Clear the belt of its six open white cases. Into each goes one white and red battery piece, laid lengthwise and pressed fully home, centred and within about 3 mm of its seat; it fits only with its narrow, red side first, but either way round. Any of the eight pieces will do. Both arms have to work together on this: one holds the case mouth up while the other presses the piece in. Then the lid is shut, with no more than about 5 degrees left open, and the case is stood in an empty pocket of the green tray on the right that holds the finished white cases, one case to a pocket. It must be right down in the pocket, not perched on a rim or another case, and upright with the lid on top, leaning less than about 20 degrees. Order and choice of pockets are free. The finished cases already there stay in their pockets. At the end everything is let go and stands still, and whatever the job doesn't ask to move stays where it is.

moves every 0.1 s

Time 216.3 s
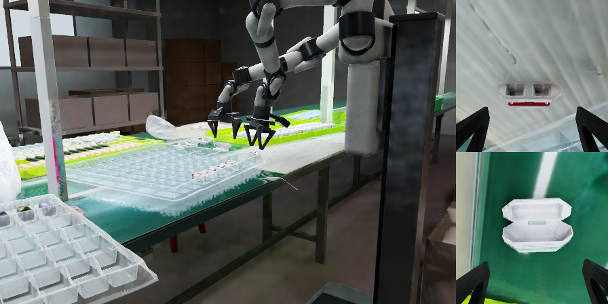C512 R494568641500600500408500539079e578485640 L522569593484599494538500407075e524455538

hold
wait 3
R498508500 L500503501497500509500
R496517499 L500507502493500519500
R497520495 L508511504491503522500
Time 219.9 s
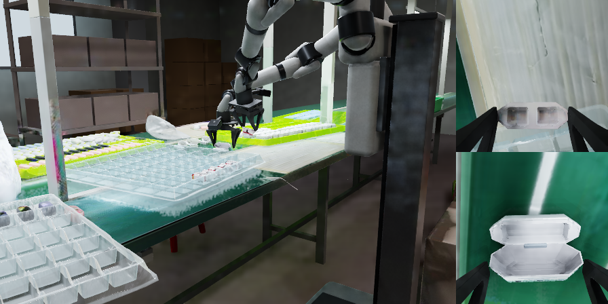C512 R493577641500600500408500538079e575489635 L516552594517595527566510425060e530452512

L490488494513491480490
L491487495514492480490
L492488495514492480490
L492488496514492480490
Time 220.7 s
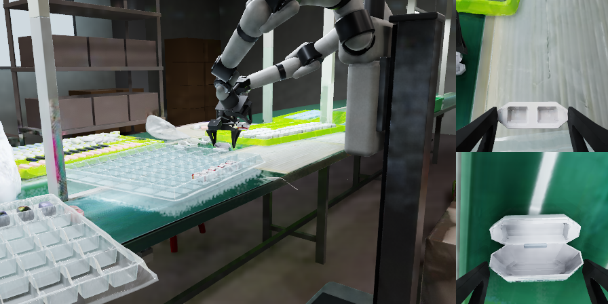C512 R493577641500600500408500538079e575489635 L511546591542572555579500439060e531457505

L501497502
L501497502
L500497501
L500498501
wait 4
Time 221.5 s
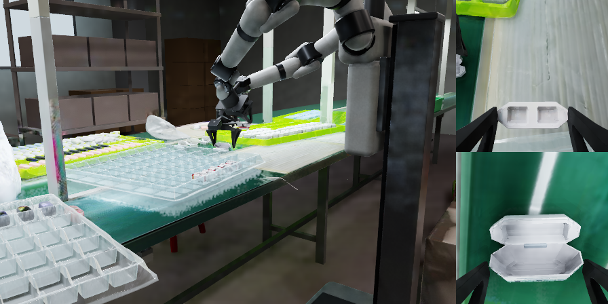C512 R493577641500600500408500538079e575489635 L511545592543572555579500439060e531457505

R500500500500499500460
R500500500500499500460
R500500500500500500460
R500500500500500500460
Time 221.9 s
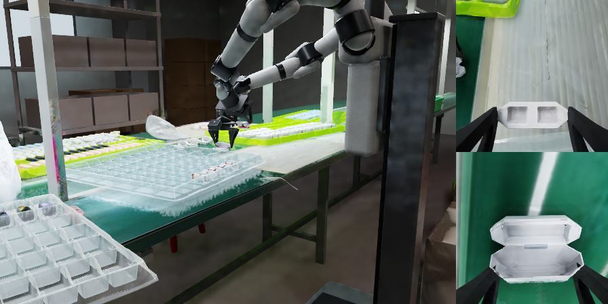C512 R493577641500600500407500538061e575489635 L511545592543572555579500439060e531457505

R500500500500500500460
R500500501500500500460
R500491501
R500482500
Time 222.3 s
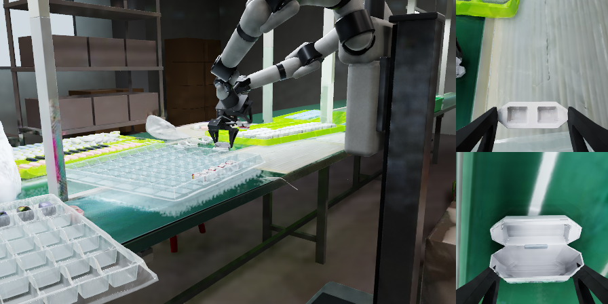C512 R493576640500600500407500537061e576489636 L511545592543572555579500439060e531457505

R501471499499501501490
R503465502498501502490
R511475503491503505490
R517486504485505508490
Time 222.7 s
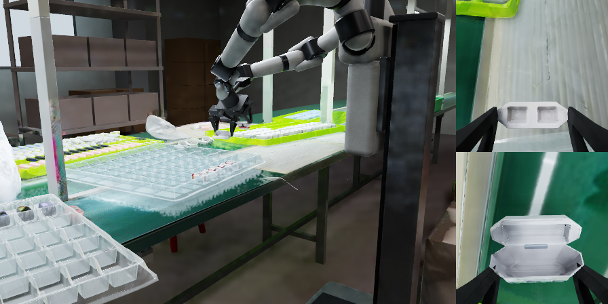C512 R494564637493599490407497538061e582485644 L511545592543572555579500439060e531457505

R522496507481507510490
R525500506480507511490
R525501502479507511490
R524500499478506511490
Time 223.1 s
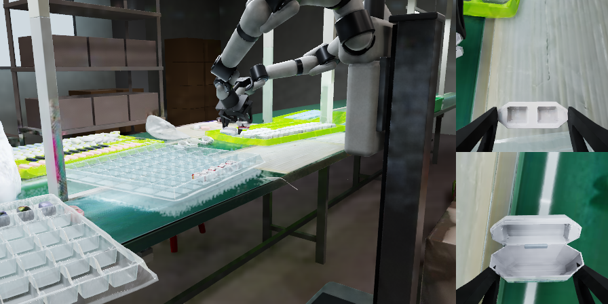C512 R500563637478592468411495546061e597489657 L511545592543572555579500439060e531457505

R523499499479506511490 L500490523
R524500499479507511490 L501479546
R523500498479506511490 L503471563502502501490
R523500498478506511490 L506471565502503502490
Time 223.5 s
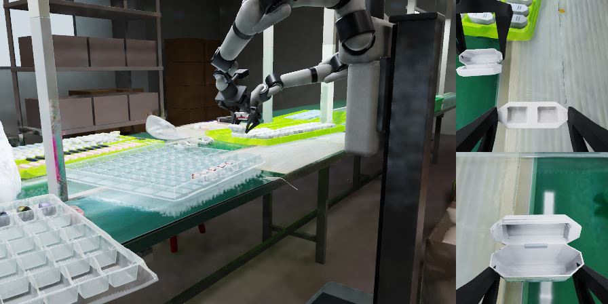C512 R508560636458570442417496555061e615498663 L511537608543571556579500439060e527457512

R524499498479506511490 L511483555
R524499496480506511490 L516491549
R525500491486504507490 L516503535
R527502486492502503490 L514511525
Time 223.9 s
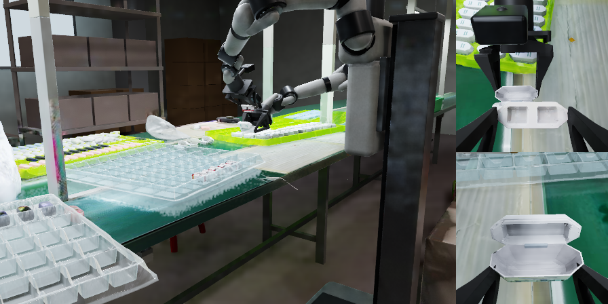C512 R517560633446550432421499561061e627504664 L517534625543571555578501438060e522459521

R516499490496500501490 L507519512
R506499497 L502525504
L499518500
L500510500
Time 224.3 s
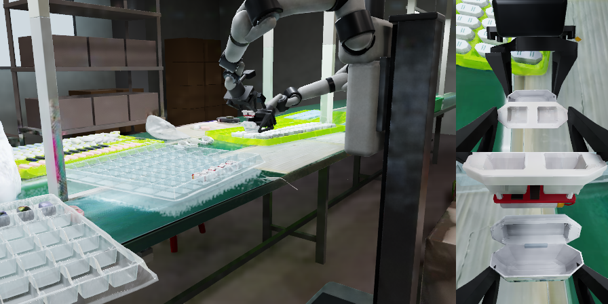C512 R519560631446548431421499561061e630504664 L518539627542572555579501439060e521462524

L501503501
L501503501
L500503500
L500503500
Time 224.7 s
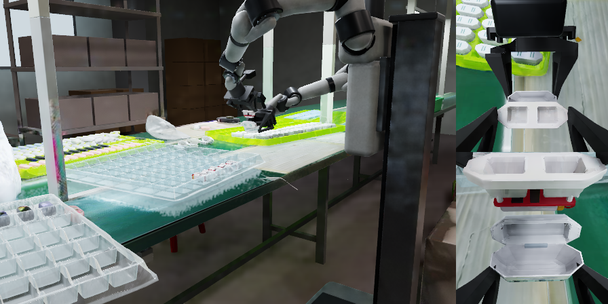C512 R520559631446547430421499561061e630503664 L518540628542572556579501438060e521462524

L500503500
L500502500
hold
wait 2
L505503506
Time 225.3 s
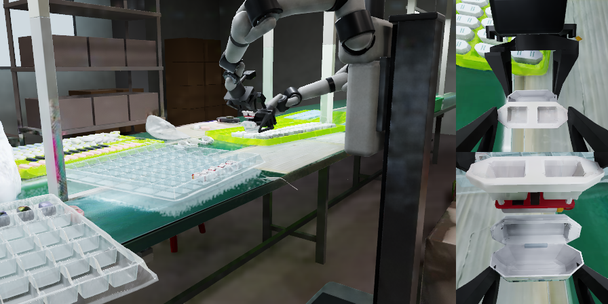C512 R520559631446547430421500561061e630503664 L518540628542572556579501439060e521463525

L511506512500499500490
L512509511
L508511506
L503512502
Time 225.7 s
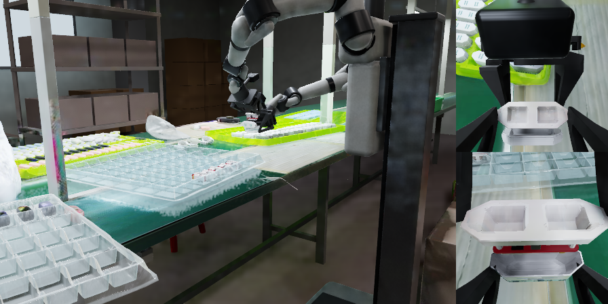C512 R520559631446547430421500561061e630503664 L521542632542571556579502439060e520465528

L501513500
L499513498
L500512499
L500507500
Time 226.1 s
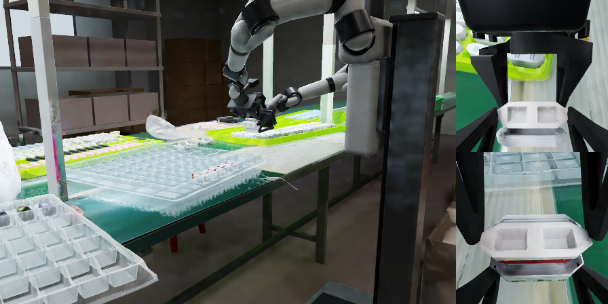C512 R520559631446547430421500561061e630503664 L521548631542572556579501439060e519467529

L501505500
L501506500
L500506500
L501507500
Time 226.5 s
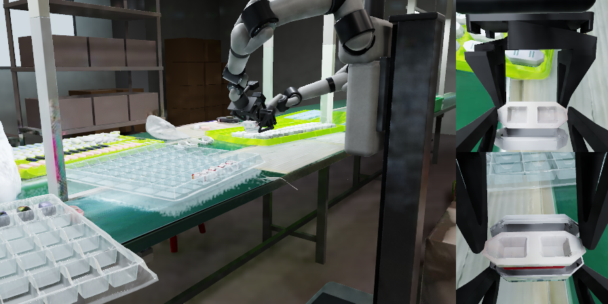C512 R520559631446547430421500561061e630503664 L521550631542572556579501439060e519469529

L500507500
L501506500
L500504500
hold
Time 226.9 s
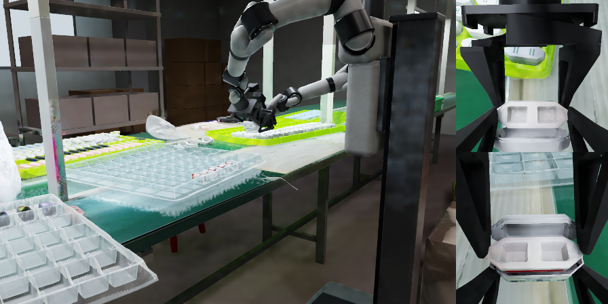C512 R520560631446548430421500561061e631503664 L521552632542572556579501439060e519470530

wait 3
R500499499
R501499499
hold
hold
L499499500500499500517
L499499500500499500517
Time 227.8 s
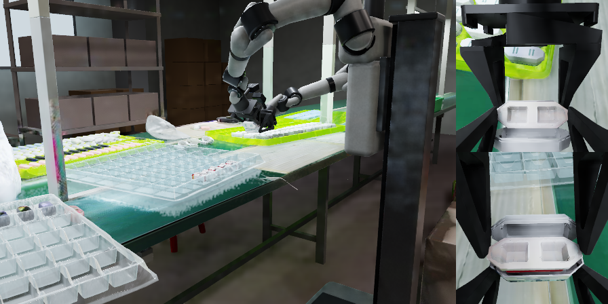C512 R520560631446548430421500561061e631503664 L521552632542572556579501439066e519470530

L500499500500499500516
hold
hold
hold
hold
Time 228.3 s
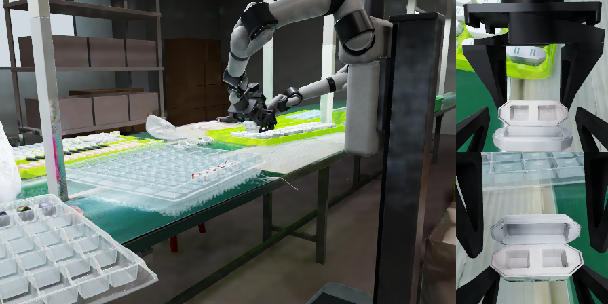C512 R520560631446548430421500561061e631503664 L521552632541572556580502439075e519470530

L500497500500500500515
L501494500500500500515
L502492500500500500510
L501491500
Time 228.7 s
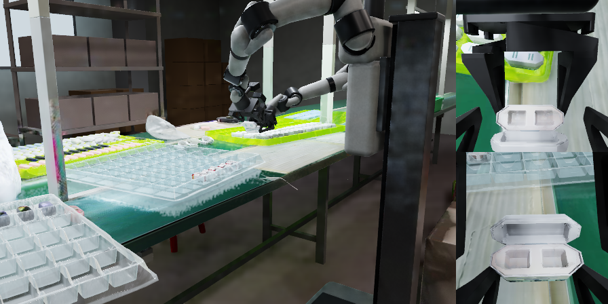C512 R520560631446548430421500561061e631503664 L522550632542571556579501439089e519469530

L499491499
L499493499
L499496499
L500498499
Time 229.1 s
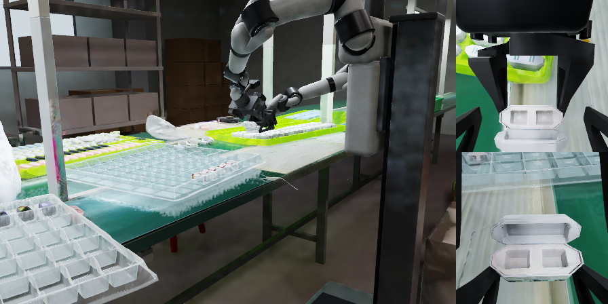C512 R520560631446548430421500561061e631503664 L522548632541571557580502440089e519468529

hold
hold
hold
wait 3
L505502495492504506500
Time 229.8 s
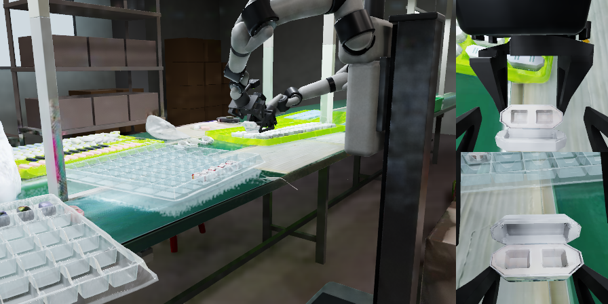C512 R520560631446548430421500561061e631503664 L522549631540573555580501440089e519467530

L510504489485507512500
L514500490484510515500
L518498494485511515500
L515502492484510515500
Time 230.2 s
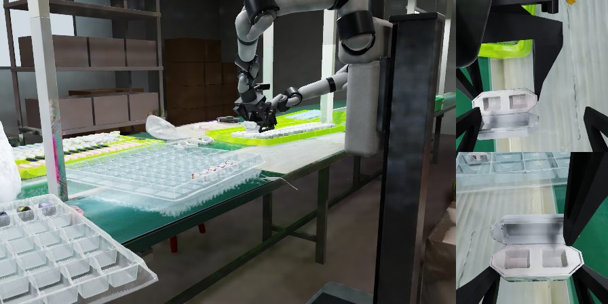C512 R520560631446548430421500561061e631503664 L526550625529590531573500432089e521460535

L514503492485510514500
L510506497491507509500
L506510501497504504500
L502513501
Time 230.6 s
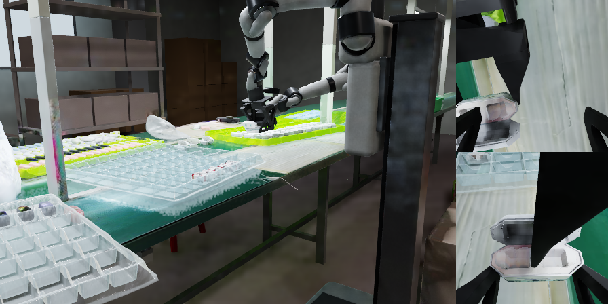C512 R520560631446548430421500561061e631503664 L530553624522596519567499426089e522457541

L501512501
L500508501
L500505501
L500494500
L499483500
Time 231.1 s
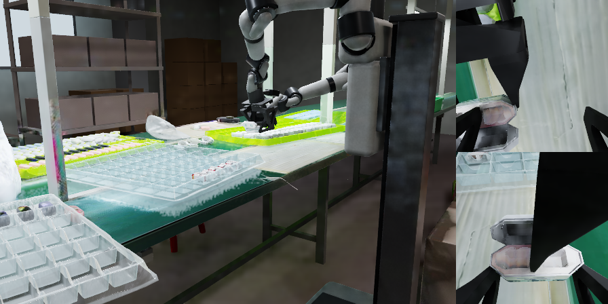C512 R520560631446548431421500561061e631503664 L530553624522596519567499426089e522457541

L493481494
L488483488
L482491482
L482496479
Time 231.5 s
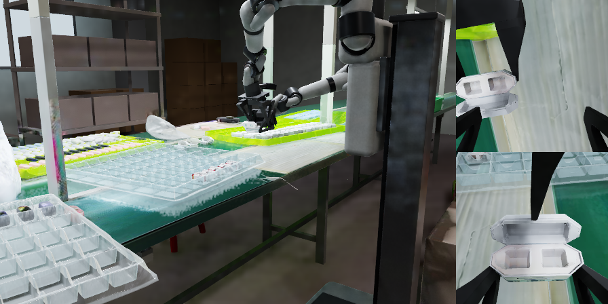C512 R520560631446548431421500561061e631503664 L526548620521596519567500426089e523453536

L486507482
L492512490
L499513500
L504514504
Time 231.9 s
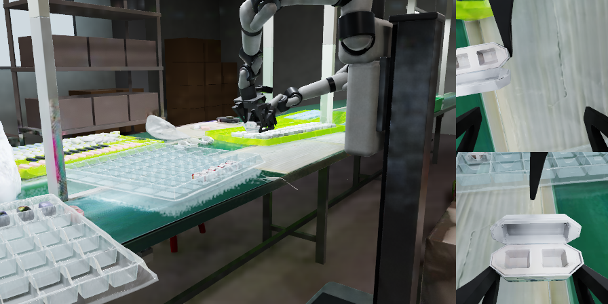C512 R520560631446548431421500561061e631503664 L522551614521596519568499427089e523453532

L506506508
L507498510
L507494511
L508494513
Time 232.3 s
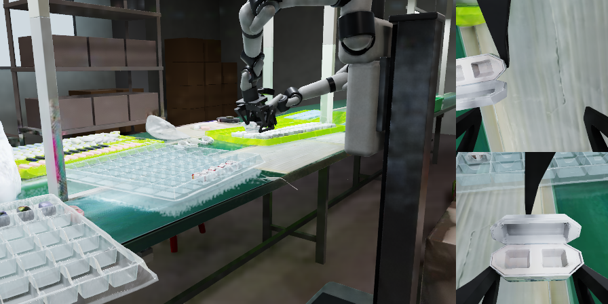C512 R520560631446548431421500561061e631503664 L524552616522596517568498427089e523454535

L508494516
L511494519
L512497518
L511500517
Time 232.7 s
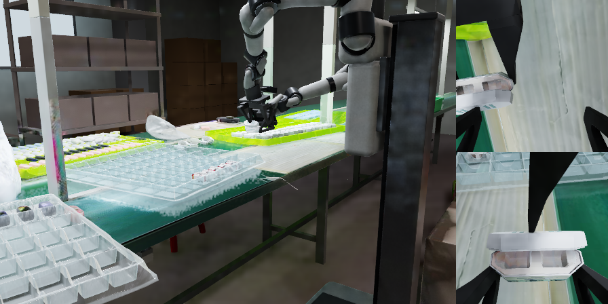C512 R520560632446548431421500561061e631503664 L527551621521596518568499426089e522455538

L509503513
L507505511
L505508507
L502509506
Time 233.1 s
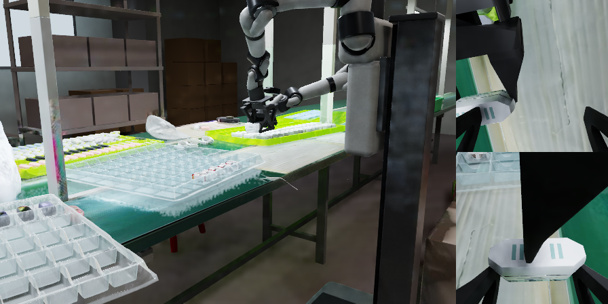C512 R520560632446548431421500561061e631503664 L530552623521596518567499426089e522456541

L501507504
L500505503
R499499498 L496490499
R499498498 L493477495
